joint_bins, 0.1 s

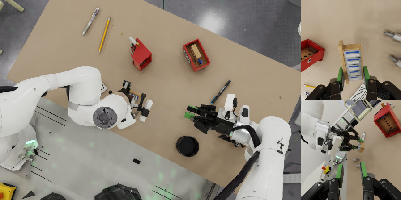R joints -10 -2 -2 -142 72 87 -96, 411 -228 179, -8 98 -16, 75 -5 -66, 31. L joints -7 0 -43 -135 32 142 10, 384 26 71, 36 7 -93, -93 -9 -36, 35. Camera 275 -137 1181, 11 6 -99, 43 -90 0

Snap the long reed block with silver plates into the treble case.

133 129 133 127 136 134 127 101 127 125 128 126 136 131 97 0
